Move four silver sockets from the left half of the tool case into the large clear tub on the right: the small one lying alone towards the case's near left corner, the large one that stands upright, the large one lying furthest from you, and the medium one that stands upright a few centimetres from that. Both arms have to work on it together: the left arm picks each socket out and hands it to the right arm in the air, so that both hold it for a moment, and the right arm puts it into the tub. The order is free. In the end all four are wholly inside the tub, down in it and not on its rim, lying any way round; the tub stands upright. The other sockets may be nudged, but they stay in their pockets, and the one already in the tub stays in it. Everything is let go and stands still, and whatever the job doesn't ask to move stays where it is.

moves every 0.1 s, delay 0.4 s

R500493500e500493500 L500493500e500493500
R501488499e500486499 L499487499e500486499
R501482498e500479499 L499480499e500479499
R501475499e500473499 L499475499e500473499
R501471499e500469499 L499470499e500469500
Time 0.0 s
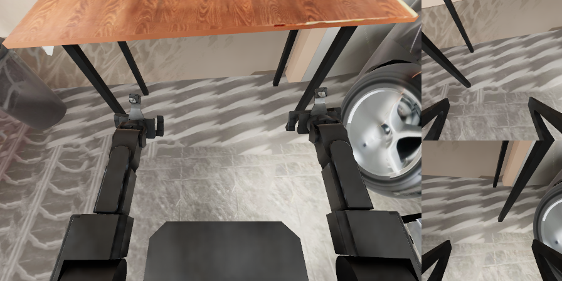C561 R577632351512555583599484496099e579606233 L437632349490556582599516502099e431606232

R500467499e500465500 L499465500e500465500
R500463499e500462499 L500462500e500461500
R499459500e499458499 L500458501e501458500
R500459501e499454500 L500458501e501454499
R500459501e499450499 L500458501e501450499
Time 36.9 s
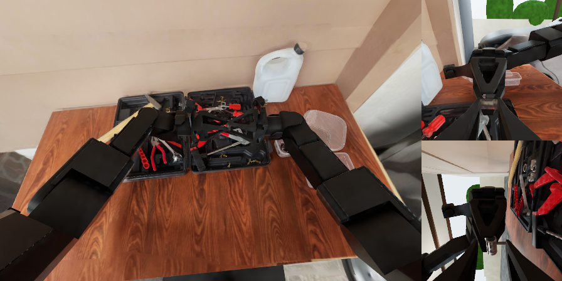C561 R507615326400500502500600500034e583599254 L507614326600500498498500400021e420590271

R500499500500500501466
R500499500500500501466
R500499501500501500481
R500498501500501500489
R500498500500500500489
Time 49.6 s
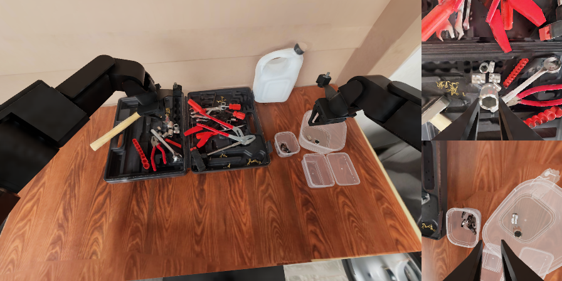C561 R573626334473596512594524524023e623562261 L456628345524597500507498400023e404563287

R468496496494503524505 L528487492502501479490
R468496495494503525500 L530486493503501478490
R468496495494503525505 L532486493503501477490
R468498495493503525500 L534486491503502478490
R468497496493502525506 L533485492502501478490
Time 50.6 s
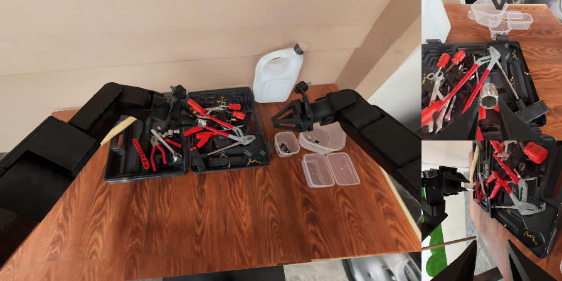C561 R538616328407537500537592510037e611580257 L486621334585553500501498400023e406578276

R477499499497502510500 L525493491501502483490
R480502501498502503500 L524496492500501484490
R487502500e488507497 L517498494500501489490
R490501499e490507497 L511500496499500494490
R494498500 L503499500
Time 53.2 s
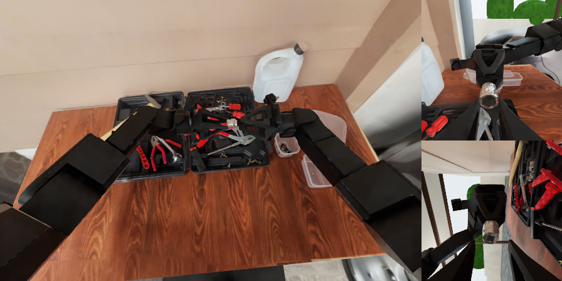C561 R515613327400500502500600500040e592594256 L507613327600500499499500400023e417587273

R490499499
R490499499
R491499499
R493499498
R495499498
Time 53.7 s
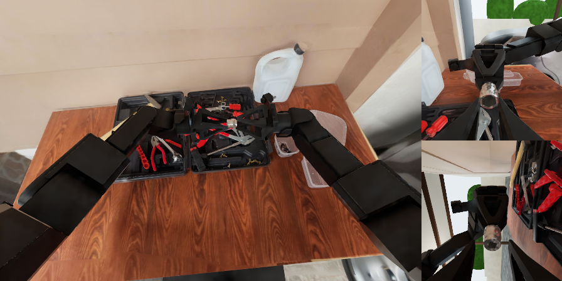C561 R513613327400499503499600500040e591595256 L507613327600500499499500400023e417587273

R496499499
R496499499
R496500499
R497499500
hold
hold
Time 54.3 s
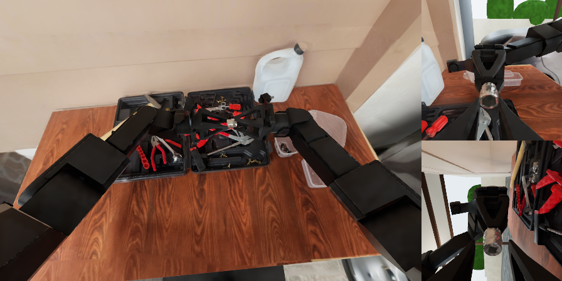C561 R511613327400499502499600500040e590595256 L507613327600500499499500400023e417587273

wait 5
R500498501
hold
hold
R501499501500500500472
R501499500500500500472
R501499500500500500483
R501500500500500500490
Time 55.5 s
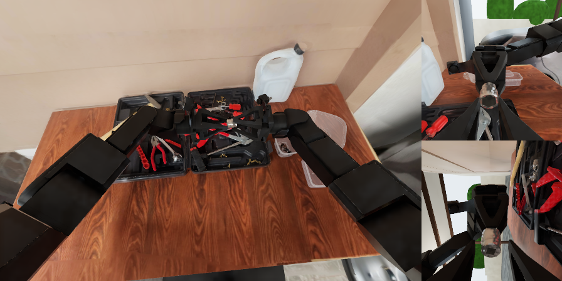C561 R510613326400499502499600500041e590595256 L507613327600500499499500400023e417587273

R501499500500500500490
R501500500500500500490
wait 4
L500500500500500500518
L500500500500500500518
L500500500500500500514
hold
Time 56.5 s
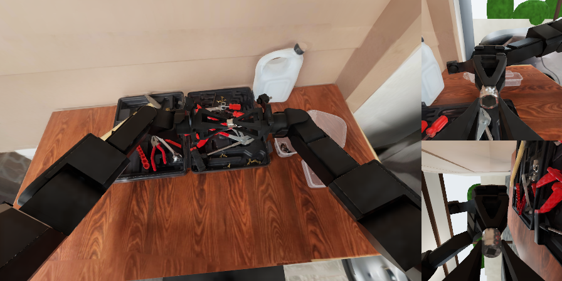C561 R510613326400499502499600500023e590595256 L507613327600500499499500400023e417587273

hold
hold
hold
hold
hold
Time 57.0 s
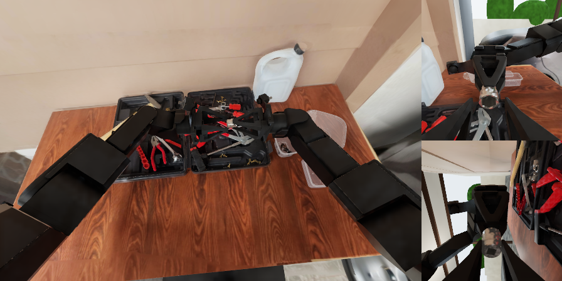C561 R510613326400499502499600500023e590595256 L507613327600500499499500400039e417587273

R508499500 L492500500
R515499500 L484500500
R532501503501501495490 L472503503500500506500
R548504505502501488490 L461508506499499513500
R557504508504501480490 L462507512500498520500
R553499511507500475490 L470501517501498524500
R547495510509498475490 L477496519502499523500
R545496508508497475490 L477498518502499523500
R545501506507498474490 L474501517501499525500
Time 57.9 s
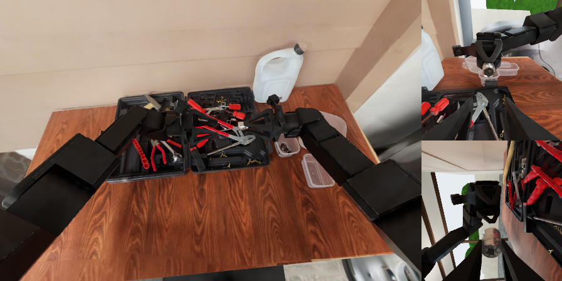C561 R521616326401510500510599500023e597591256 L498618326599513498498497400039e412584273

R546501506507498474490 L473503516501499526500e488477515
R546499506506498474490 L476503516501499525496
R546499507506498474490 L476506512500500526500
R545499506507498474490 L477506512499500526500
R546500506507498474490 L477505513500500526500
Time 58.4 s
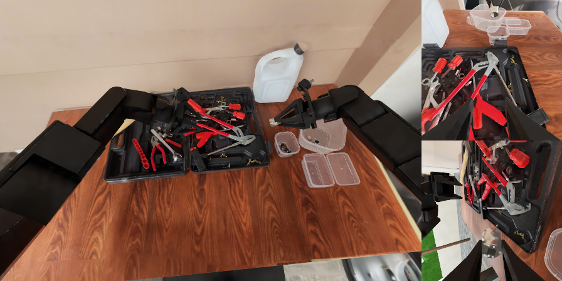C561 R546618331416553502553584511023e613577257 L486622334583555500503497400039e407579276

R545500505506497475490e517471504 L477504515500500525500
R546500506506498475490e515472505 L478505513499500525500
R548500506506498473490 L477507514499499526500
R546500505505499474490 L482508513498499525500
R537505505505498478490 L485511511498499521500
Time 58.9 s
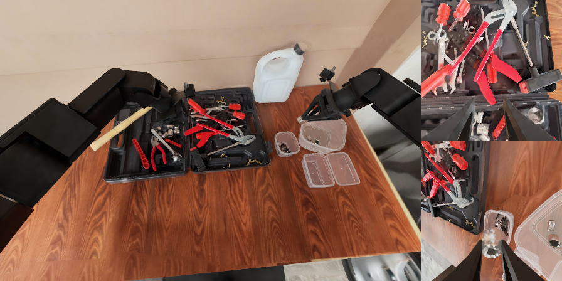C561 R569620334449586508585549519023e623565259 L474627341548588501506498400035e407570284

R531510504504498482490 L487513510499499518500
R520517500501500490490 L488517507499499511500
R512521498500501497490 L494519504499499503500
R508518498 L494515502
R505516496 L495510500
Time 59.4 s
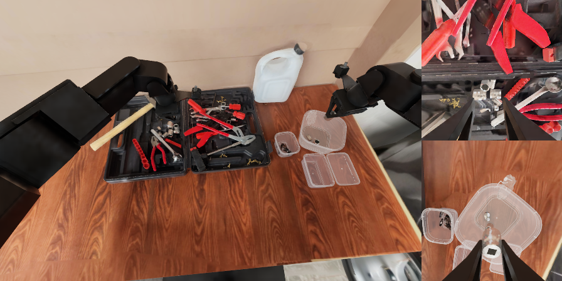C561 R589623338489598516597506525023e627557261 L464632347507600501507500400035e412565292

R501513495 L498505500
R498511494 L499502499
R498509494
R499509494 L498501499
R498509494 L498501499
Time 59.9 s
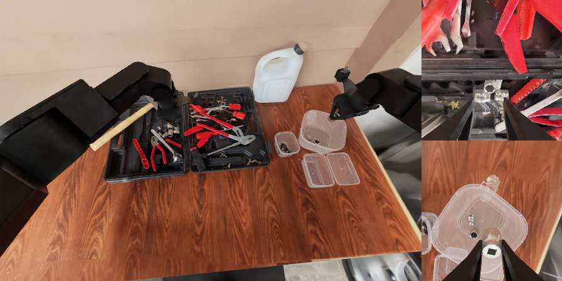C561 R594627340495598519597500525023e626557262 L462638348501600501509501400035e416565294

R499509494 L498501499
R499507495
R500503498
hold
hold
hold
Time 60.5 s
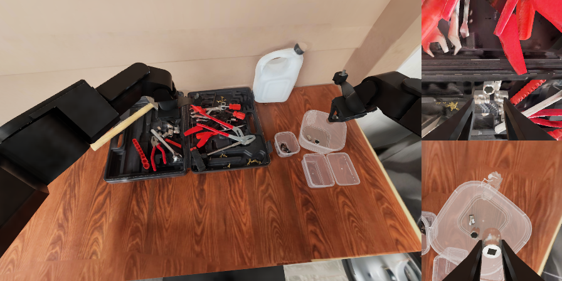C561 R594629339495598518597500525023e626557262 L462639348501600500509500400035e416565294

R500511499 L500500501
R500522498 L500502501
R500528495 L500503501
R500526496 L500503501
R502513499
R502510499 L501501501
R502511500 L501502501
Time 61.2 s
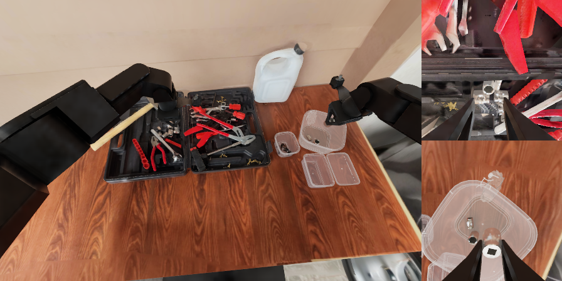C561 R594635338495598518597500525023e625559262 L461640348501600500509500400035e416565294

R501510499
R500508498 L501501500
R501507500 L501502501
R501508500 L501504500
R500509499 L501504500
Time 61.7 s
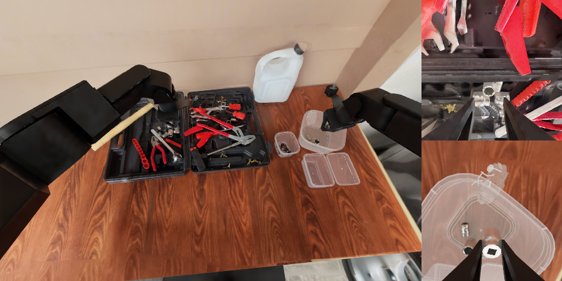C561 R594642338495598518597500525023e622562263 L461641348501600500509500400035e417566294

R500505498 L502502500
R501504499 L502502500
R501504500 L502503500
R501505500 L501504500
R500505500 L501504500
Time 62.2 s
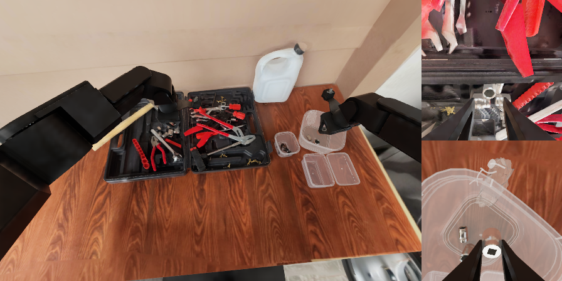C561 R594646338495598518597500525023e621564264 L461643348501600500509500400035e417566294

R501503499 L501502500
hold
hold
L502500500
hold
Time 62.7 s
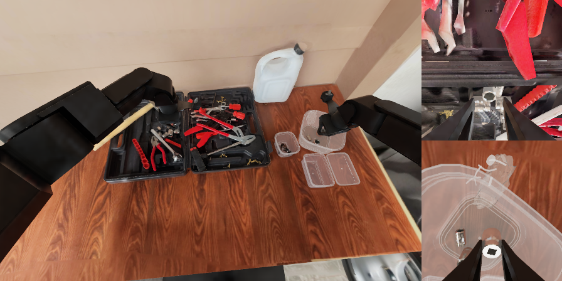C561 R594648338495598518597500525023e620565264 L461644348501600500509500400035e418566294

hold
hold
hold
hold
L500501500
L500501500
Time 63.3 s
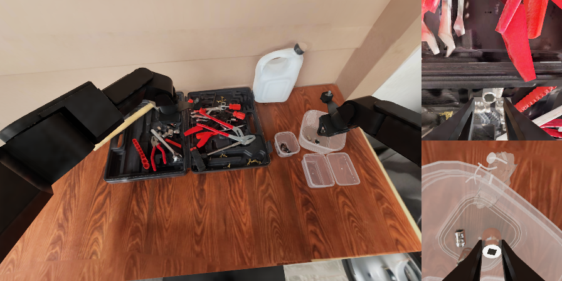C561 R594649338495598518597500525023e620565264 L461644348501600500509500400035e418566294

L501503499
L501504500
L500505499
L500505499
L499505499
L500506499
L500504499
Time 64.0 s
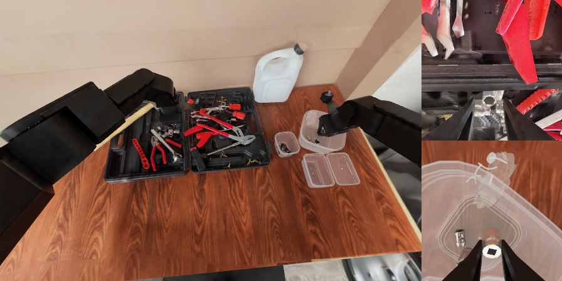C561 R594649338495598518597500525023e620565264 L461645348501600500508500400035e419566295

L500502499
hold
hold
R499499500499500500514 L500501499500500500473
R500499501499500500511 L500501499500500500473
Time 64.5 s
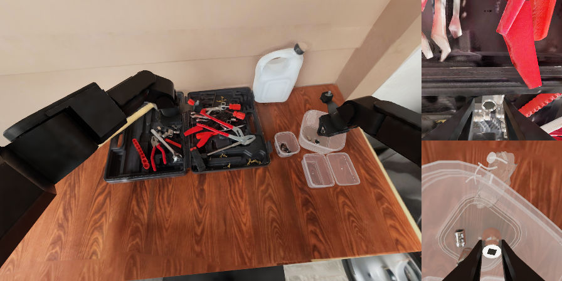C561 R594649338495598518597500525023e620565264 L461647348500600500508500400035e420566295

R500499501500501500508 L500500500500500500486
R500499502 L500499500500500500492
R499498501 L500500500500500500492
R498498501 L500500500500500500492
R499498502
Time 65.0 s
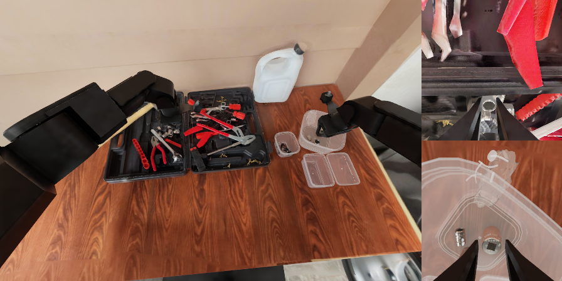C561 R594649338495598517597500525033e620565264 L461647348501600500509500400017e420566295

R499498502
R499499501
hold
R499499501
R499499501
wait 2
R498499501
hold
R499495500 L500497499
R499490500 L500495500
R500478501 L500489500
R500468501 L501483501
R504458504 L503475502
R509453507503500500500 L499468503
R500453507503500502500 L501464502502500496490
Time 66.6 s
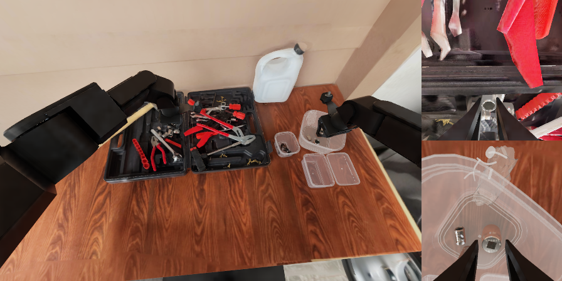C561 R593648337496599515597500524033e620565264 L461647348499600500509500400017e420566295

R493457505503500505500 L506461500502501493490
R477467501500500515500 L514467498503502485490
R469475499498501522500 L519476495504502478490
R466481498497502524500 L519483491503500476490
R461487494496502526500 L519490485501501477490
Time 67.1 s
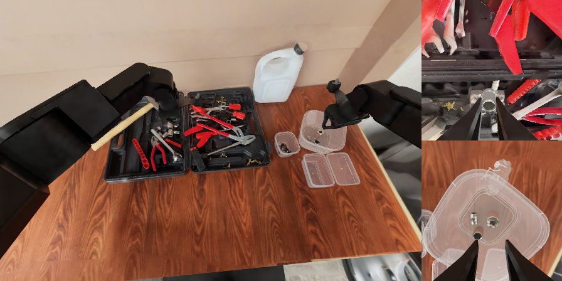C561 R591634336493599513597503524033e624560262 L463637347501600498509498400017e416566293

R457494490495501526500 L520490485501502477490
R455497490494501526500 L521486488502501476490
R459495493494502526500 L518486489503500477490
R461495493493503526500 L517488487502500478490
R461496492493502525500 L518488487501501477490
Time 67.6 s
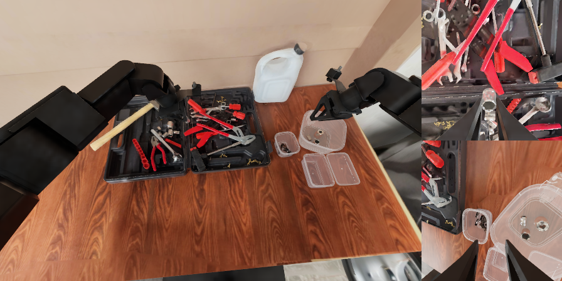C561 R573622335454588509587544521033e624562260 L474628343538592500505498400017e410568288

R460497492493502525500 L519487488502501477490
R459496493493503526500 L520487489502500477490
R460496493493503526500 L523488487501501477490
R460497492493502526500 L526487486501502476490
R460497493493502526500 L525487488501501476490
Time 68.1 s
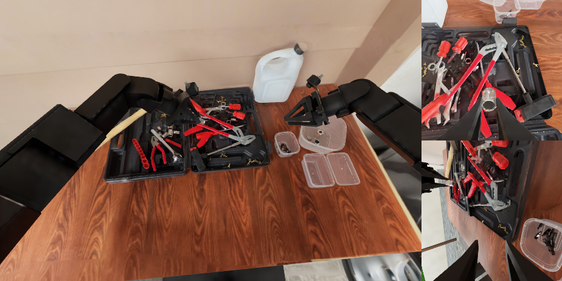C561 R549618331418557502557581514033e617573259 L486623338573568500503498400017e408575281

R463498494493503522505 L521489488500500477490
R465500495494503519505 L520491488500500478490
R474501497497502511500 L519492490500500480490
R479503499498501503500e480513495 L517492491500500482490
R489502500e488509495 L511496493500500488490
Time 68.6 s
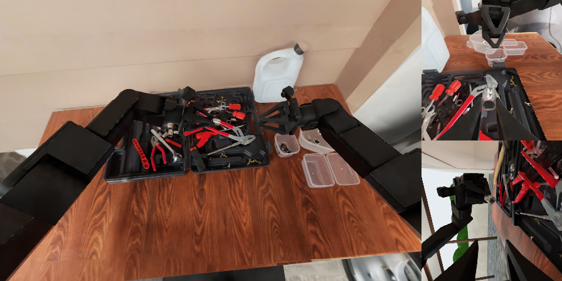C561 R527613328401513500513599504034e603586258 L498617331595532499499500400017e412582276

R492499500 L507501492499501493490
R497501499 L502502495499500497490
L500503497
R502501499 L500501498
R501501498 L500500498
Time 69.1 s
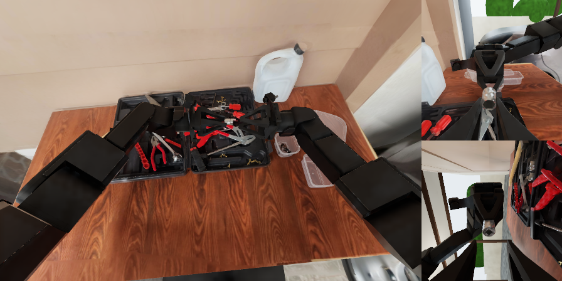C561 R515613327400500501500600500037e593593257 L506612328600501498498501400017e417586274

L500500498
L500500498
L499500498
R501498501
L500498500
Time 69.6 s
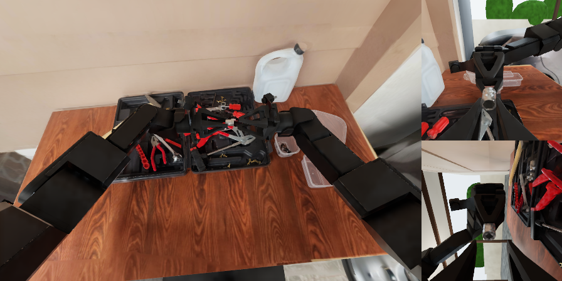C561 R515614327400500501500600500037e592594257 L507613327600500498498501400017e417586274

L499498500
hold
hold
L499498500
L500498500
L500498500
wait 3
R497499500
R494498500
R491498499
R489497498
R489498497
R489499497
